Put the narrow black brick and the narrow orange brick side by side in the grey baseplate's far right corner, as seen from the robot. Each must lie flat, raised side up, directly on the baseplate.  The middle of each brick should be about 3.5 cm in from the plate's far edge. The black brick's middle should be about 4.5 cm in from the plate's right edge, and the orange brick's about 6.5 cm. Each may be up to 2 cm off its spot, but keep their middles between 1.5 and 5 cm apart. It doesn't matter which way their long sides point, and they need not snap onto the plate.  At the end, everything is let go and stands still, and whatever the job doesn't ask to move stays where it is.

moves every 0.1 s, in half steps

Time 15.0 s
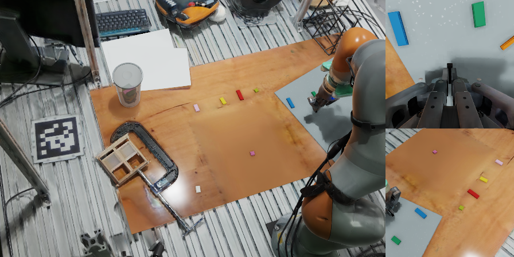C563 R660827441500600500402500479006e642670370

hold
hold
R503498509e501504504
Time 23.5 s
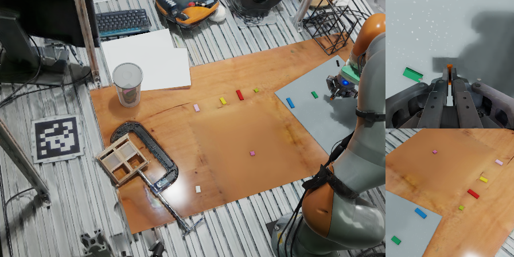C563 R682827456501600500419500559006e653681379

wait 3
R501498507501496501494e503504503
R508500528501488501494e507516513
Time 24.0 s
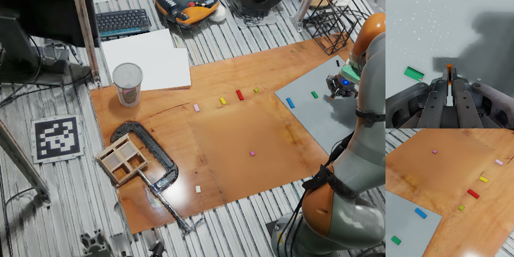C563 R682827458500600501417500556006e653681380

R518504555504480501494e513532527
R525510579506470500494e515548538
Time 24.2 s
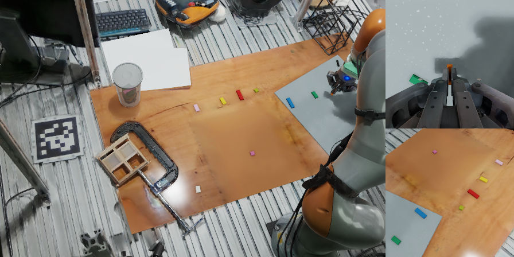C563 R683827462500600502414499551006e654683381

R529512592506464500494e518560547
R530514602508458500494e521570550
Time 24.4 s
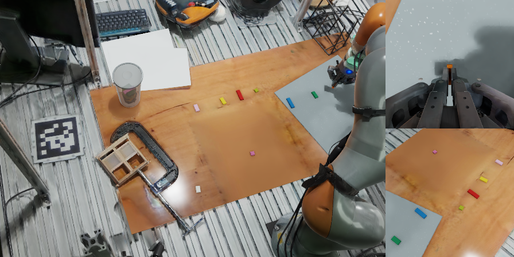C563 R686827474499600505406498534006e656690387

R530516605510454499494e519576548
R530518599509456497494e518580547
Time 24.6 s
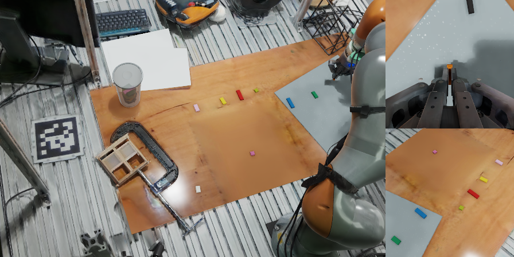C563 R689828484499600508401498516006e658697392

R526520592509458497494e517580543
R522520579509460497494e514576537
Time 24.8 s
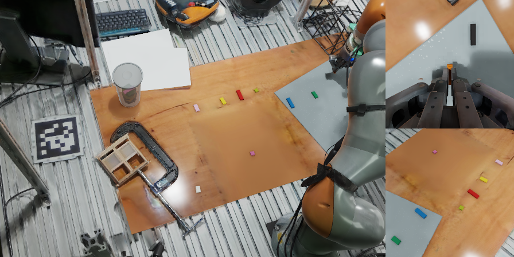C563 R691829493498599511400498500006e659705396

R519518562506466497494e513566530
R514514545506476497494e510552521
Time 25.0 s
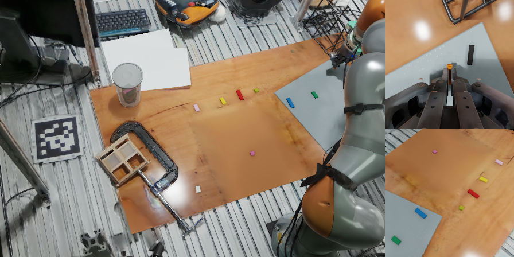C563 R692830499498599513401500488006e660711398

R508512528504486499494e506532511
R506506511e503516506
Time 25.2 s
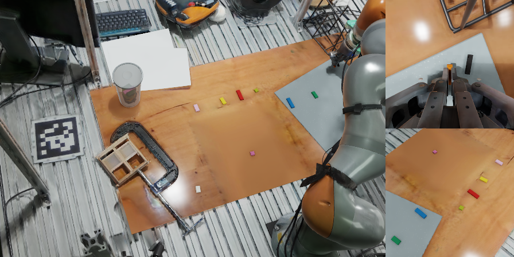C563 R693831501498599514401500484006e661713399

R503504503
hold
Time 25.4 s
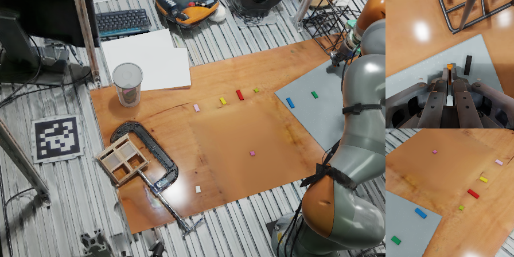C563 R693831502498599514401500484006e661714399

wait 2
R503512500
R500520500
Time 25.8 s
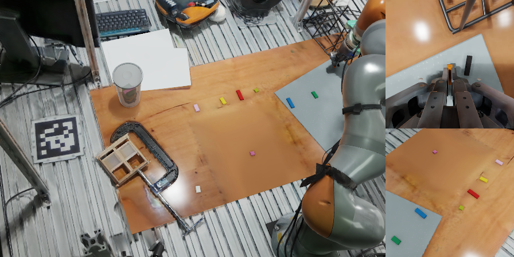C563 R693831502498599514401500484006e661714399

R500518500
R501512499
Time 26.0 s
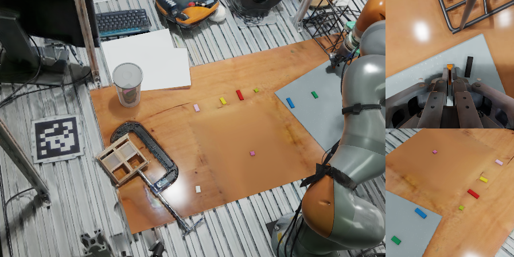C563 R693833502498599514401500484006e661715400

R500506500500500500514
R500504500500500500510
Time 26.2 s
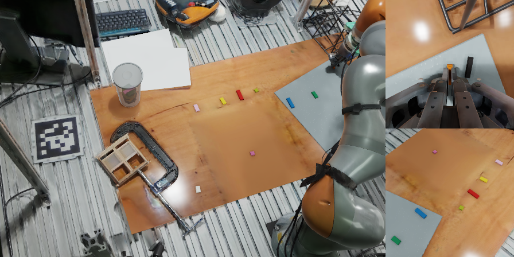C563 R693834502498599514401500484010e661715400

R501502499500500500510
hold
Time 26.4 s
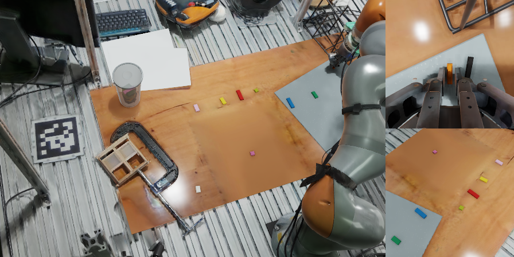C563 R693834502498599514401500484016e661715400

R501492499
R501480499
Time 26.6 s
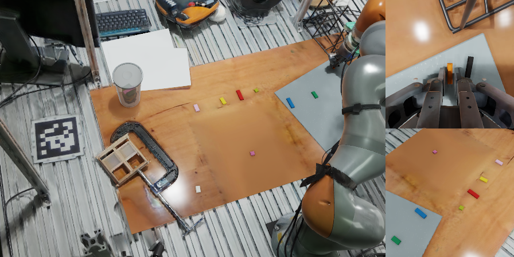C563 R693833501498599514401500484015e661714400

R501448493500500500540
R503422489500500500540
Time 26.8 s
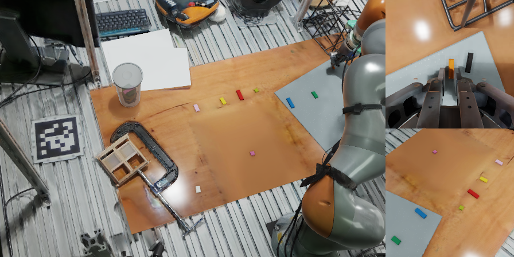C563 R693829500498599513401500484022e661712399

R506410492501500499540
R507414493501500499540
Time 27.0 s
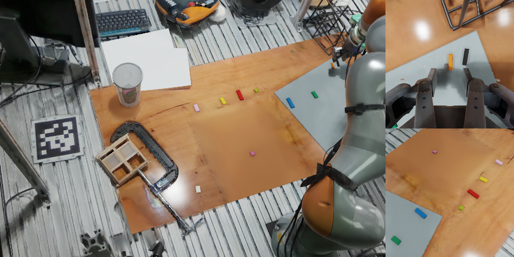C563 R693820499498599513401500484046e660707397

R504434493500500500540
R506450497501500499535
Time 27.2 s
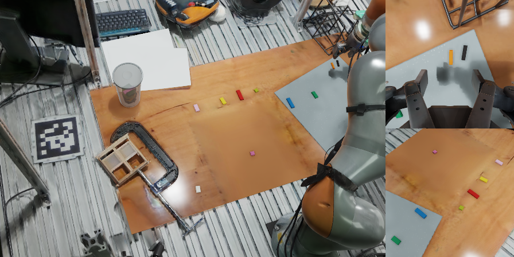C563 R693814499498599513401500484071e660705395

R506472500503500500523
R504486499500500500510
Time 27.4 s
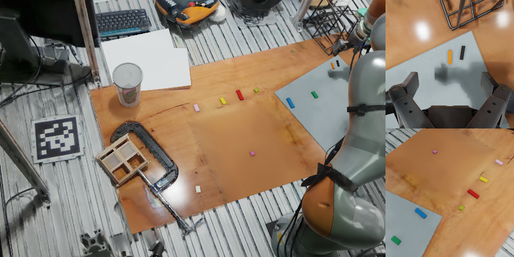C563 R693812499498599514401500484087e660703395

R503498497
hold
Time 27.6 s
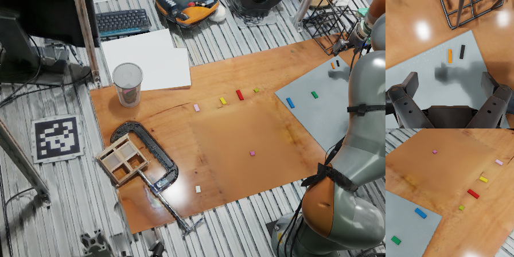C563 R693812498498599514401500484087e660704395

hold
hold
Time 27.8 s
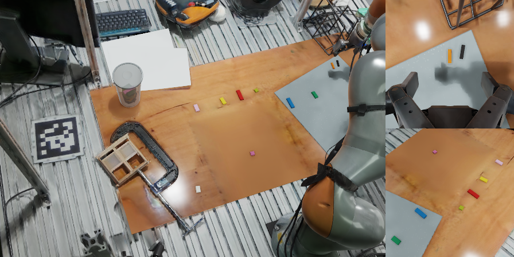C563 R693812498498599514401500484087e660704395

hold
hold
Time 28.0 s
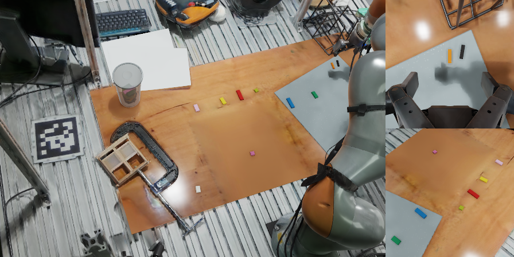C563 R694812498498599514401500484087e660704395

hold
hold
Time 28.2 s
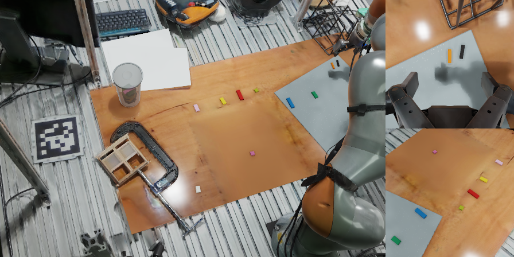C563 R694812498498599514401500484087e660704395

hold
hold
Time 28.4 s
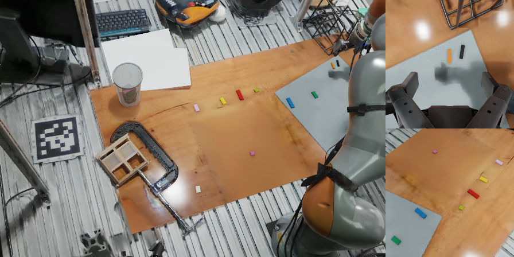C563 R694812498498599514401500484087e660704395

hold
hold
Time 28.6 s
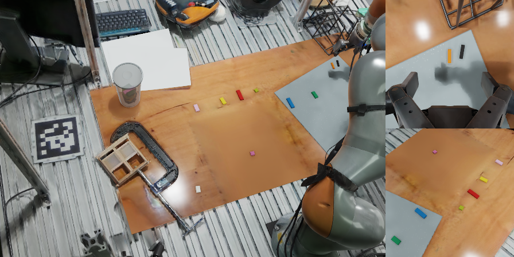C563 R694812498498599514401500484087e660704395

hold
hold
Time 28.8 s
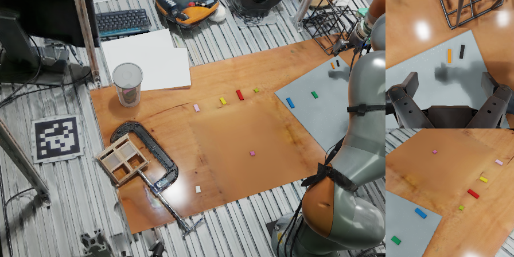C563 R694812498498599514401500484087e660704395

done
